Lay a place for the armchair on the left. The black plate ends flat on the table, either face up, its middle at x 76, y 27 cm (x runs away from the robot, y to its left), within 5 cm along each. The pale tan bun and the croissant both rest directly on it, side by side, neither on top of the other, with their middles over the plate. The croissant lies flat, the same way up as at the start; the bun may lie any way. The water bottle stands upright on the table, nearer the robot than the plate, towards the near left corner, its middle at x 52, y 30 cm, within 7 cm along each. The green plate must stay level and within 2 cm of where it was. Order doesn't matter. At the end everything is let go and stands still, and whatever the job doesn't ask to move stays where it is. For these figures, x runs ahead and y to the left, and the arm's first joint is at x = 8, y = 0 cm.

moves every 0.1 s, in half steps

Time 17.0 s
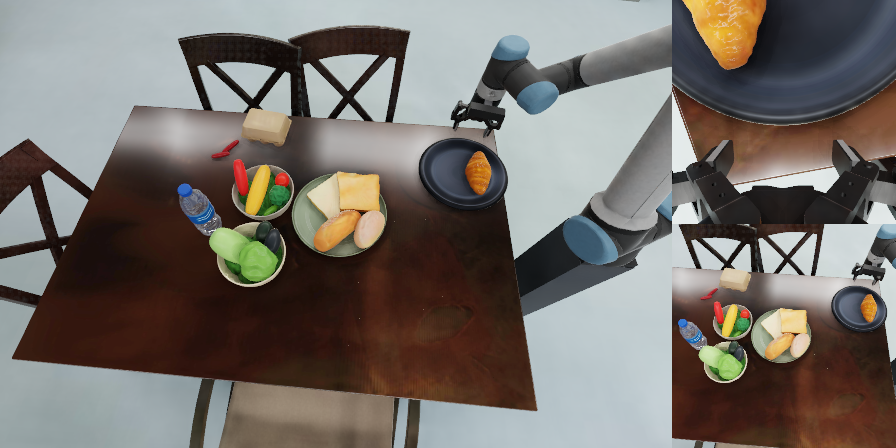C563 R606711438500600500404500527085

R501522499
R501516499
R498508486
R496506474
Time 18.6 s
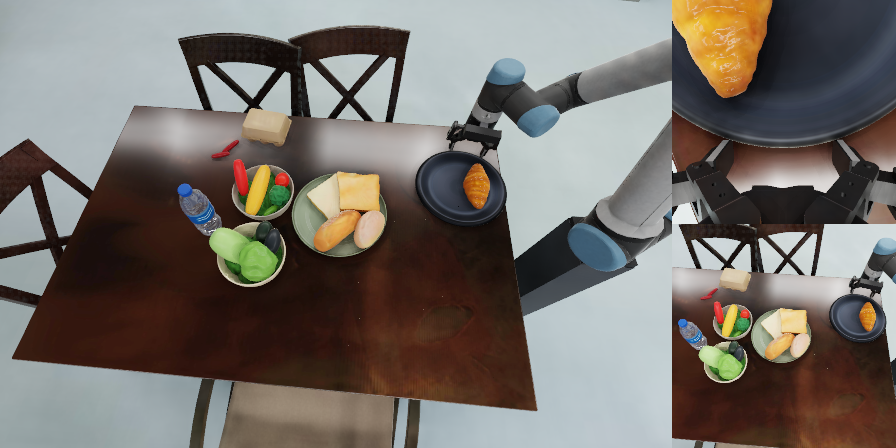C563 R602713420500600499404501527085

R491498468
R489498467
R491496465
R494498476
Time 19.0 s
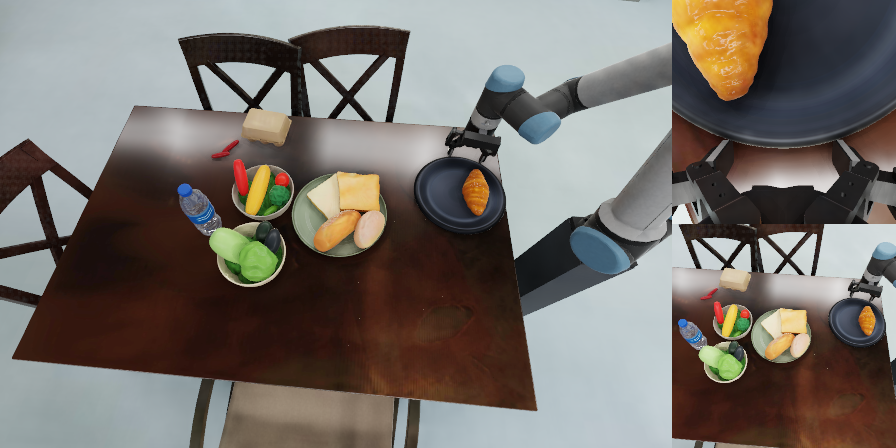C563 R600713415500600499404501527085

R496498477501502501500
R493498474
R492498467
R492498467
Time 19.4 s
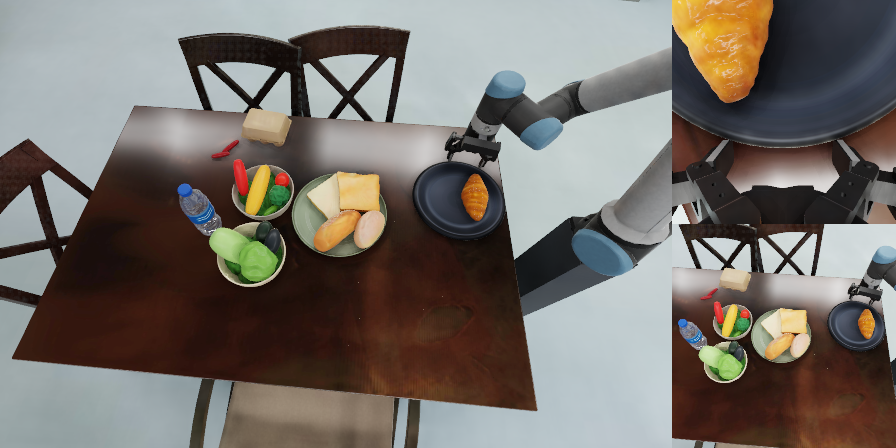C563 R599714410500600500404500528085

R492498467500502500500
R491498465
R492498467
R494498466
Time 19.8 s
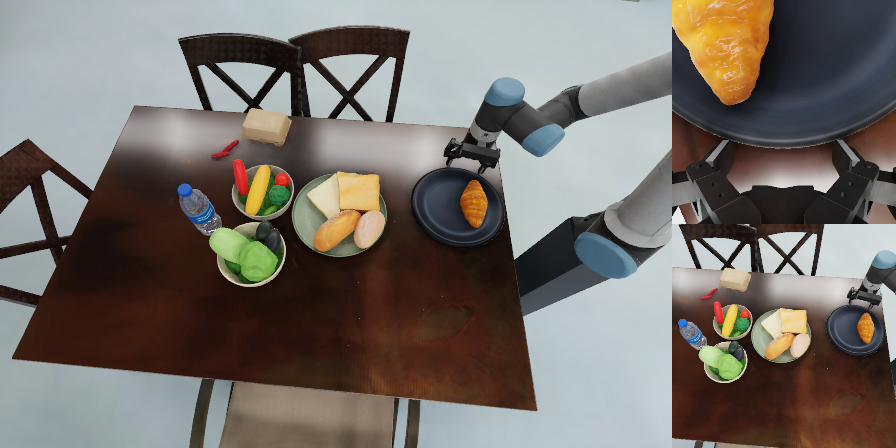C563 R597714404500600499404500529085

R496496477
R494498476501502501500
R495498473
R494498466500504500500
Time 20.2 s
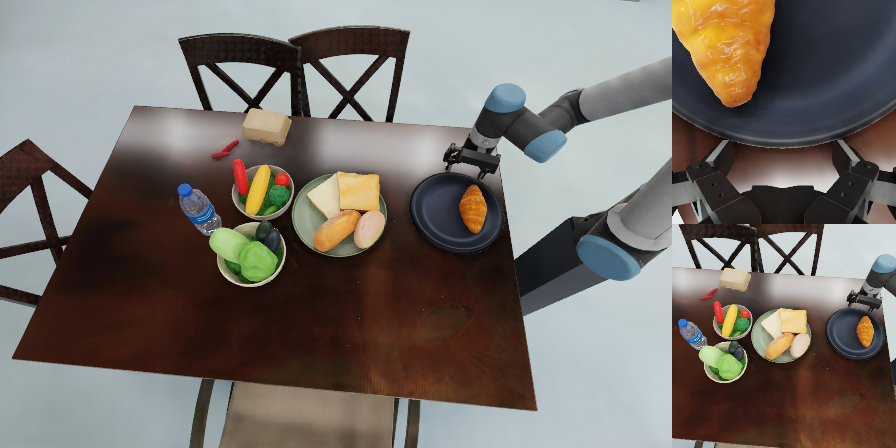C563 R596714400500600500405500530085

R492498467
R492498467500504500500
R494498466
R494498466
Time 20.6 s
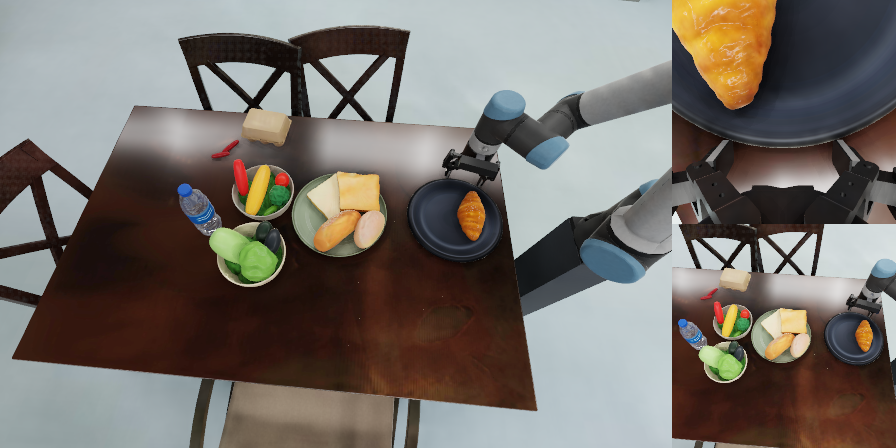C563 R595713394500600500405500532085

R494498466500502500500
R496498477
R496498477501504501500
R495498473
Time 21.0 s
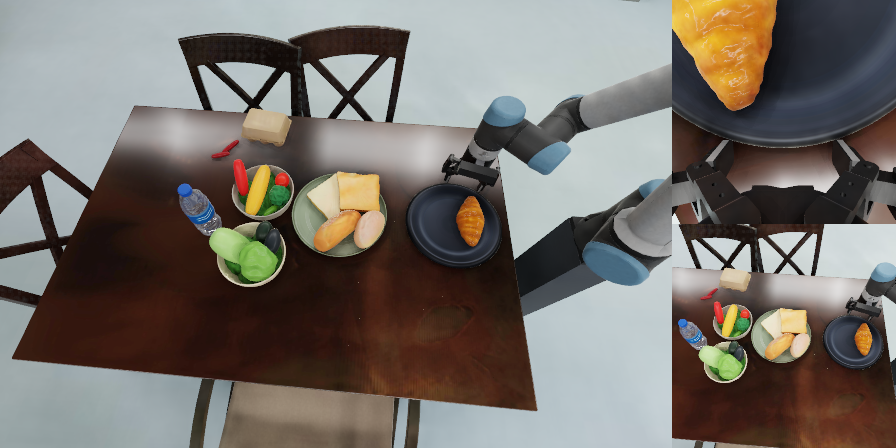C563 R594713389500600500406500534085

R494498466500504500500
R494498466500504500500
R495498467500506500500
R494498466
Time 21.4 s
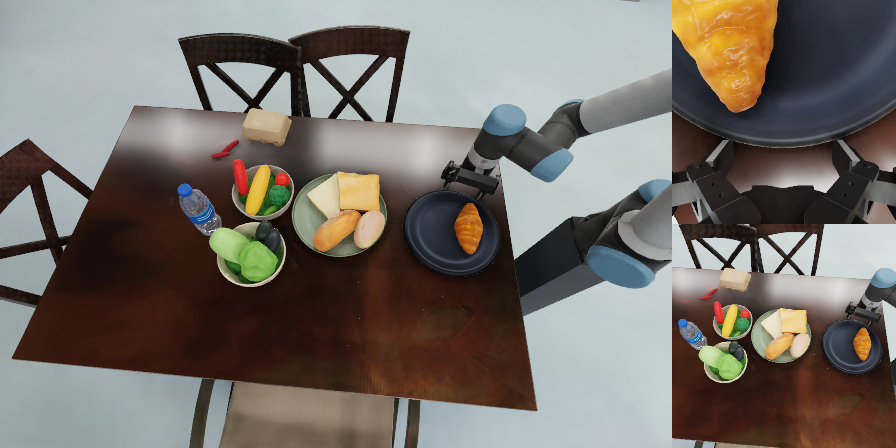C563 R593713383500600500407500536085

R495498467500504500500
R494498466500504500500
R496498477
R497498476500504500500
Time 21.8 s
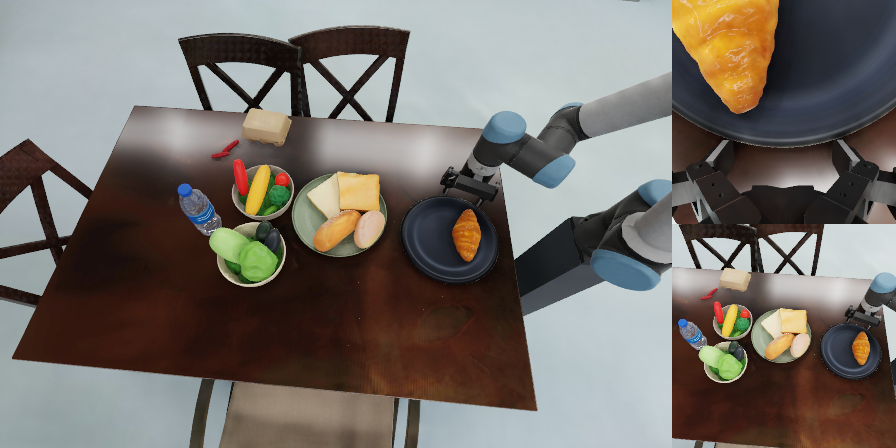C563 R591713378500600500408500539085

R497500473500504500500
R495500464500506500500
R494500466500506500500
R494498466500506500500
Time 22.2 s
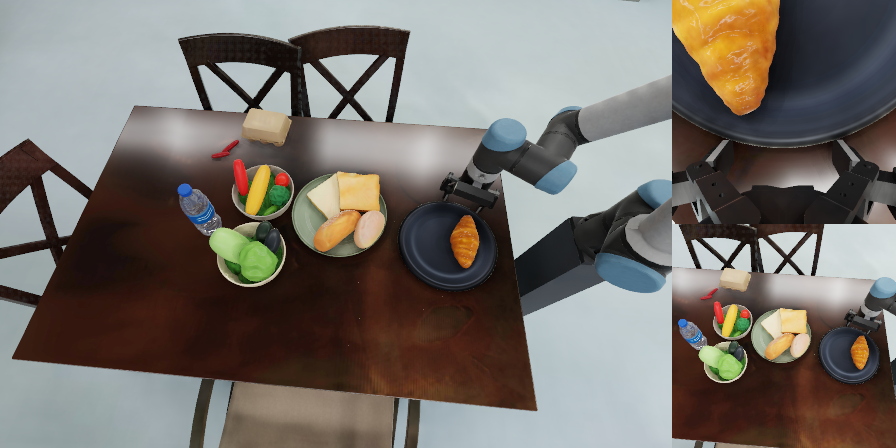C563 R590713373500600500409500542085

R495498467501506501500
R496498466501506501500
R496500466500506500500
R497498476
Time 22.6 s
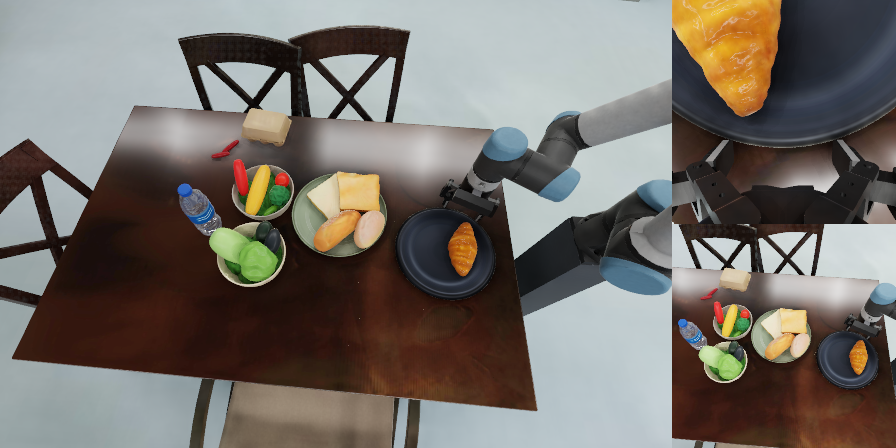C563 R589713367500600500411500545085

R496498477500506500500
R493498474500508500500
R492498467500508500500
R492500467500508500500
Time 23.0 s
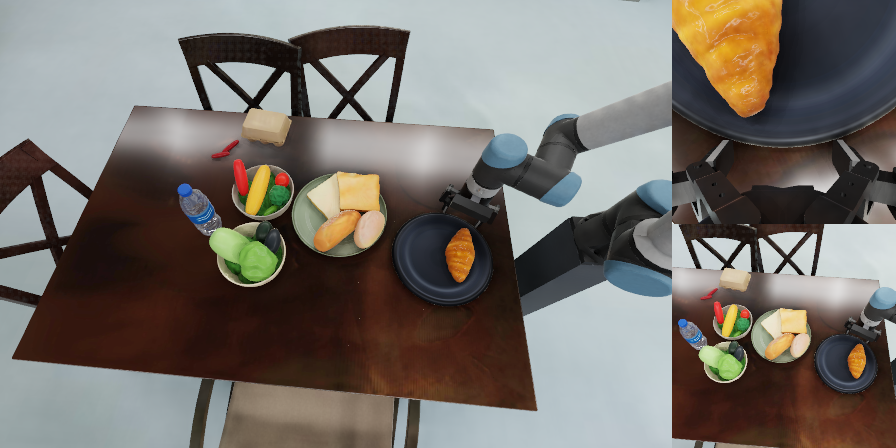C563 R588713362500600500413500549085

R492500467500508500500
R492500467500508500500
R492498467500508500500
R493498468501508501500
